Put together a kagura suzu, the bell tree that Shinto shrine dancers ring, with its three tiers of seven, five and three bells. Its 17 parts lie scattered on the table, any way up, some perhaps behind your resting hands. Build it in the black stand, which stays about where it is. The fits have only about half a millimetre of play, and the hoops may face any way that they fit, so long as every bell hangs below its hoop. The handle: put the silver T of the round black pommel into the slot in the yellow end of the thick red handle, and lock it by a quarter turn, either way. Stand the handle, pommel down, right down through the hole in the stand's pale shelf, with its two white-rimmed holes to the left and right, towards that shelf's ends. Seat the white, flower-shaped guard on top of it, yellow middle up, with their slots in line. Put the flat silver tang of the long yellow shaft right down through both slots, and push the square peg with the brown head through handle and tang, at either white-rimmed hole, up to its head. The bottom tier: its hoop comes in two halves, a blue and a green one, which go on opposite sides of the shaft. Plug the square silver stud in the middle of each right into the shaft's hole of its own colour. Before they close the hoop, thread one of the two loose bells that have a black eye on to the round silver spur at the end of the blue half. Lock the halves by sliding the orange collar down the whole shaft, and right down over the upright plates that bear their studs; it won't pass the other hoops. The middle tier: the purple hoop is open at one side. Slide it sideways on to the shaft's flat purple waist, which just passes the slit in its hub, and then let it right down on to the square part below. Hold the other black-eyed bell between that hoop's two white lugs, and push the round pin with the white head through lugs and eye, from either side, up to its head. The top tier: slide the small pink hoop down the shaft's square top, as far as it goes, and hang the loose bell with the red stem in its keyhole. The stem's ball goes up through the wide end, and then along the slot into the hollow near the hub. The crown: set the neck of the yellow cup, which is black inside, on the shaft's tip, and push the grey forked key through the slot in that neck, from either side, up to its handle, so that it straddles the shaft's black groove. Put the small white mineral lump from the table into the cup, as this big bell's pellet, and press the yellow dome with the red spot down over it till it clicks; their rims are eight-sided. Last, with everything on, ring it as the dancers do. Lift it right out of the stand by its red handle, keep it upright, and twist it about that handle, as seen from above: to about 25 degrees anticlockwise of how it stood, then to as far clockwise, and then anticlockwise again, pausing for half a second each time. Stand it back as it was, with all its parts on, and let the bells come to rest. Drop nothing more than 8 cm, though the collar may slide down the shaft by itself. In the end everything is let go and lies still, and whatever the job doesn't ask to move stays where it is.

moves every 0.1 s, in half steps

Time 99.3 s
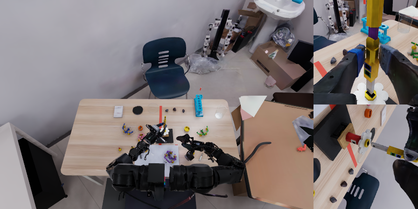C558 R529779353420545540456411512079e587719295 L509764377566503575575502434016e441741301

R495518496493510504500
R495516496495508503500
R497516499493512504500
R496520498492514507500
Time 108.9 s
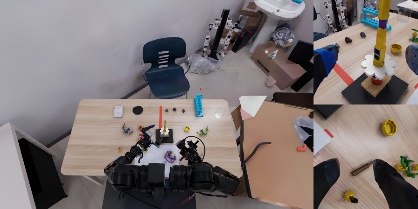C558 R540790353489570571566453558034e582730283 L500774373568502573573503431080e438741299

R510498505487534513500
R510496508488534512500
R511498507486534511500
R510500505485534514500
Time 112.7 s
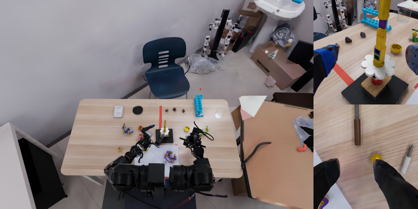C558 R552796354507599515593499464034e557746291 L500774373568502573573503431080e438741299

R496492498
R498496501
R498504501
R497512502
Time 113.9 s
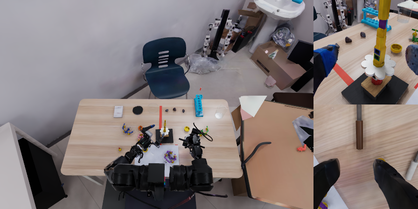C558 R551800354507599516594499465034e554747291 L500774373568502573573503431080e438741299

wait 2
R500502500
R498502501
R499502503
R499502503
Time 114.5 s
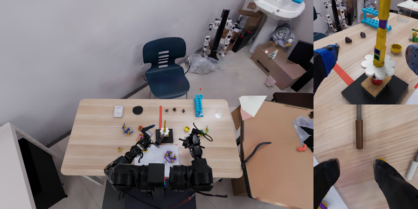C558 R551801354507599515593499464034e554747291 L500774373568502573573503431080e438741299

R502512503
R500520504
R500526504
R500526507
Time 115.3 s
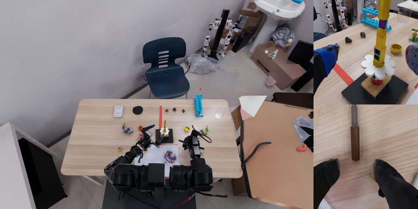C558 R552808355508598516594498465034e552747292 L500774373568502573573503431080e438741299

R500514504
R500514507
R498512508
R499508505
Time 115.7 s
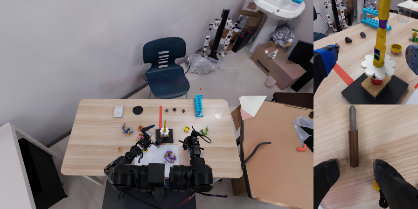C558 R552811355508598516594498465034e551747293 L500774373568502573573503431080e438741299

R499504505500500500466
R499502503500500500466
R500502500498500501480
R499500498498500501492
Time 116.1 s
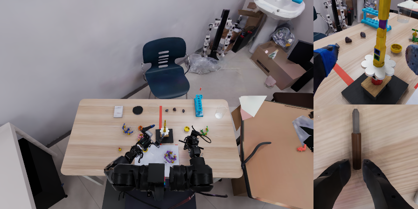C558 R552811356508598516594498465009e551747294 L500774373568502573573503431080e438741298

R499502498500500500492
R500502500500500500492
R501488497 L498512473503502501500
R503474493497500499492 L498526445505506501500
R502470496 L497532441504506502500
R507468500 L493536441502506503500
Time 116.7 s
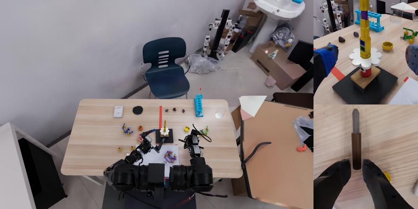C558 R551807356506599515594500465009e552747294 L500776364571498570570504429080e438742295

R506466499 L486536438505504504500
R507468503 L488538442503504505500
R504478507504494495492 L493536441503506505500
R501486506505486492492 L495532438507506503500
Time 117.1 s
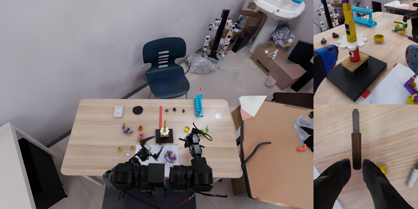C558 R551803356507598516594499467009e553747293 L499781353574495568568509427080e437742291

R500488504506486494492 L497532441504506502500
R498490508508482493492 L495534440502506503500
R497490511510476489492 L494532436505506504500
R496492512508476490492 L495534440502506503500
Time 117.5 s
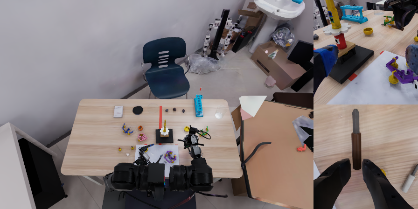C558 R550801357509597521598495479009e554747292 L497787342576494564564512424080e438743288

R493492511510472489492 L497522467
R492490514511468487492 L498508492
R488490514512464486492
R489492516512462486492
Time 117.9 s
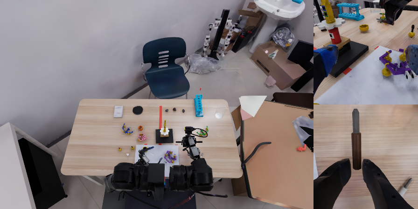C558 R547800360511595530599488501009e556746291 L497788339577494564564512424080e439743287

R489492516512462486492
R489492516512464486492
R487490517513464487492
R488490519513464487492
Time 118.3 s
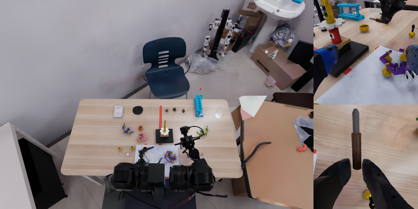C558 R545799363511590541595478524009e558745291 L497788339577494564564512424080e439743287

R490492518512464486492
R489492516512462486492
R488492514512464486492
R490492515512464486492
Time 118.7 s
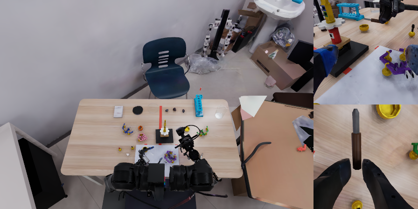C558 R542798365508586550583466544009e561744291 L497788339577494564564512424080e439743287

R488494512510470489492
R495496510507478491492
R495494510508480493492
R494492513508480493492
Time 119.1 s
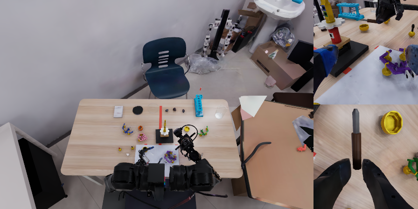C558 R540798367504583555573460555009e563743291 L497788339577495564564512424080e439743287

R494494513510474489492
R490492518511468487492
R490496515510466485492
R489494516512464486492
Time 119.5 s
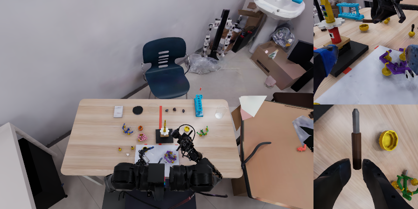C558 R537797369498579562556450566009e566742293 L497788339577495564564512424080e439743287

R490494515512464486492
R490496515511464487492
R489494516511464487492
R490494518512464486492e508492509
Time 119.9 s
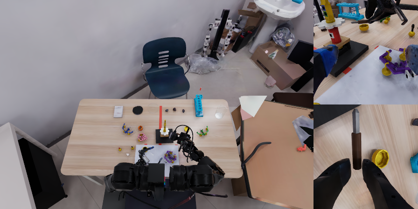C558 R534796372488574566533440573009e568740295 L497788339577495564564512424080e439743287

R489494516512464486492e506494510
R488496514511466487492
R488494514511466487492
R489494516511466487492
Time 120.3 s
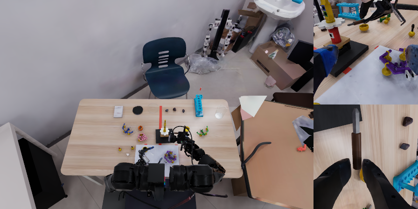C558 R531796374478570568509432573009e569738297 L497788339577495564564512424080e439743287

R487496513507474489492
R486496511507482491492
R483496506505490497492
R483496503
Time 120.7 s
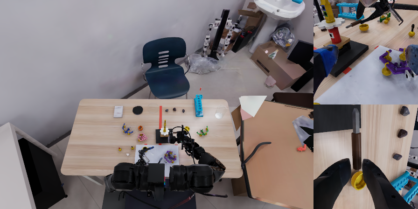C558 R529796375474569567498430571009e570738300 L497788339577495564564512424080e439743287

R480496502
R479496501
R480496502
R482496501
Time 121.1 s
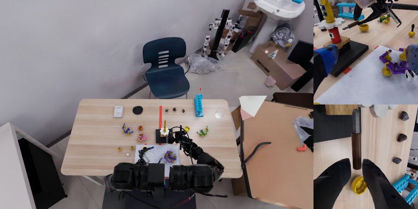C558 R526796375474569567498430571009e568738300 L497788339577495564564512424080e439743287

R487494501
R494494501
R497496502
R497496502
R497496502
R497496502
R497496502
R498498501
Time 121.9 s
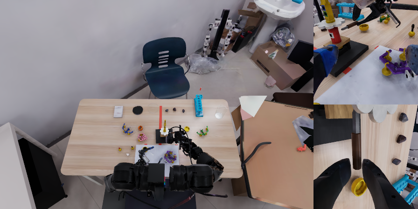C558 R525796375474569568498430571009e568739300 L497788339577495564564512424080e439743287

hold
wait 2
R493500500500502496492
R491500501501506490492
R488500500500504493492
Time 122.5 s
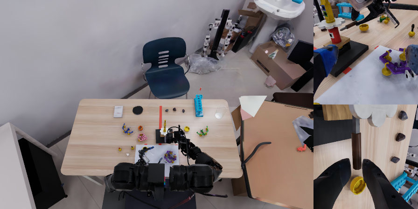C558 R524796376479569569497429571009e567739301 L497788339577495564564512424080e439743287

R493500500
hold
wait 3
R501500502
R500498504503500501492
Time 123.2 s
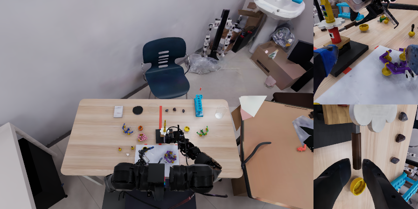C558 R524796376479570569496429571009e566740301 L497788339577495564564512424080e439743287

R498498504
R494500501
R490502499
R490502499
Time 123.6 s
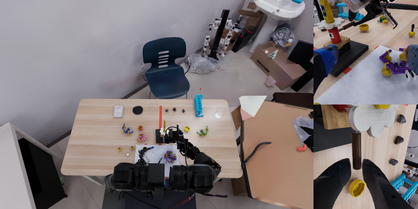C558 R522796376479569569496429570009e565740301 L497788339577495564564512424080e439743287

R494500501
hold
hold
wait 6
R497498499498500497492
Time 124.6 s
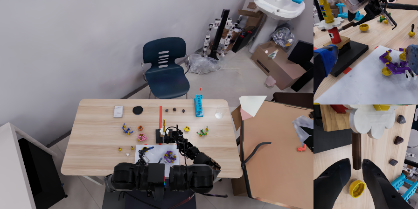C558 R522796376479569569496429570009e565740301 L497788339577495564564512424080e439743287

R495496499499498494492
R492496498499498491492
R492496498499498491492
R489498497
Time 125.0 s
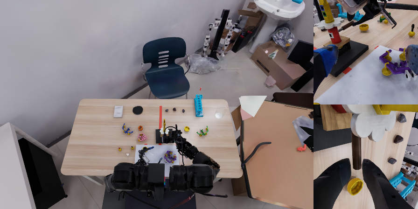C558 R522795376483570569493429570009e564740302 L497788339577495564564512424080e439743287

R489500497
R486500497
R485502498
R486502497
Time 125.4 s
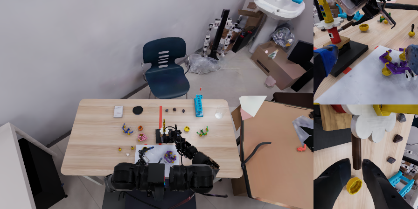C558 R522795376485570569492429570009e563740302 L497788339577495564564512424080e439743287

R485500495
R485500495
R488502496
R488502496
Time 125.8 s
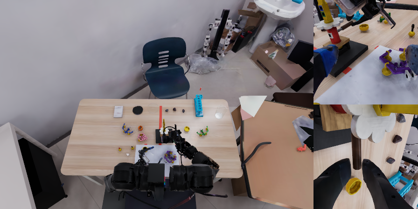C558 R521795376484570569491429570009e563740302 L497788339577495564564512424080e439743287

R491502496
R502500499
hold
R504500500
R504500500
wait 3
R496502498
R492506495500502500492
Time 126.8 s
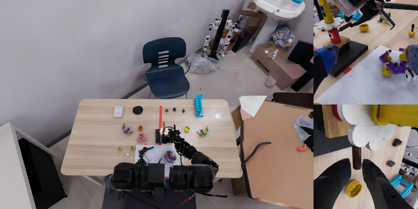C558 R520795376483570569491429570009e563741302 L497788339577495564564512424080e439743287

R492506495502504499492
R489504497
R490502499504502500492
R487502498
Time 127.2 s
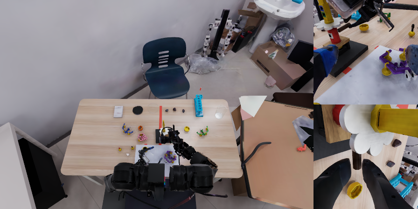C558 R518795376484570570492429570009e561741302 L497788339577495564564512424080e439743287

R490502499
R490502499
R495502499
R495500499
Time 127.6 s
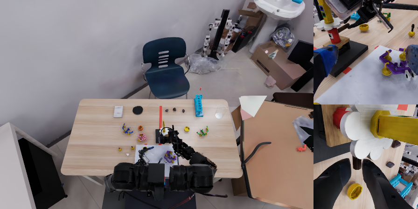C558 R517795376484570570492428569009e561742302 L497789339577495564564512424080e439743287

hold
hold
hold
hold
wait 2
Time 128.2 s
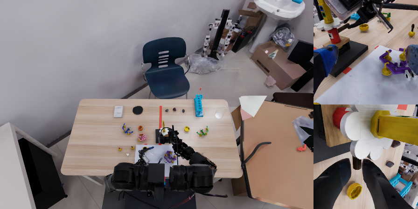C558 R517795376485569571492428569009e561742302 L497789339577495564564512424080e439743287

hold
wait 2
R498500501501500502514
R499498503
R499498503500498500519
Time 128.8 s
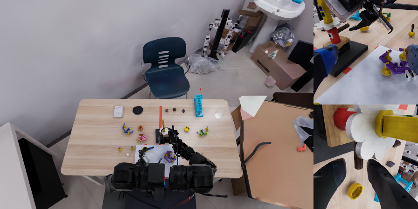C558 R517796376485569571493428569022e560742302 L497789339577495564564512424080e439743287

R499496503500498500510
R499496503500500500505
R499496503
R499494505
R499494503
R499496503
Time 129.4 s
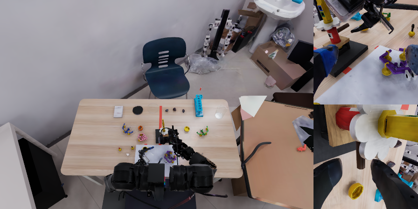C558 R517796375485570570492428569029e561742302 L497789339577495564564512424080e439743287

hold
hold
hold
R505484481 L483500510496490500460
R511468461 L467500522491480501460
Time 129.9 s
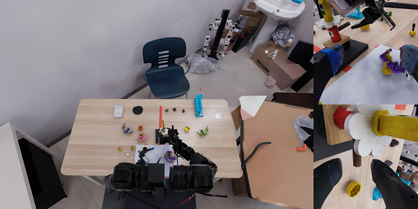C558 R516793374484568571492427568029e562742301 L496789340575496566566511426057e438743286

R512472465500500500540 L457500526489474502466
R517486478499502498540 L460498526489476502485
R524488493499502498538 L457500526487474501495
R523484500501500502519 L451498532485470502500
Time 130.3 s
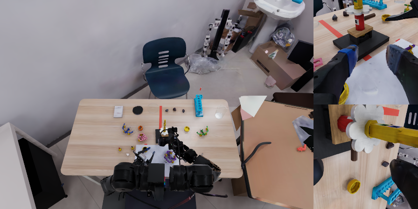C558 R515787370479567571493427568076e565741298 L487790345561505579579506439033e435741283

R523490503500500500507 L445498533484468500500
R522502501 L445496533484468500500
R521508499499504494500 L443498534482468501500
R522508501499504494500 L446498535484468500500
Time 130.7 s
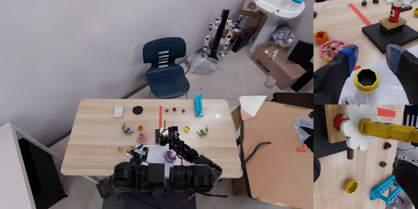C558 R515786370478567571494426567079e566740298 L475790352541516590591500458033e432739280

R519508500499504494500 L446498535485468502500
R519508500499504494500 L445498533484468500500
R516506500 L443498534484466500500
R512504500 L444498536485466502500
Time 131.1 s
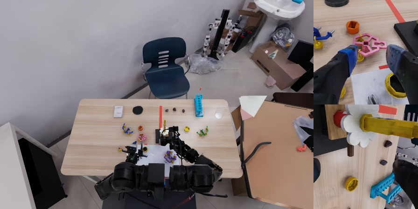C558 R517786370479567571493426567079e567740298 L464791359519528594598498481033e431738279

R507502500 L446496535484468500500
R504502500 L445496537484468500500
L444496538485468502500e510508505
L448494541487466501500e515512510
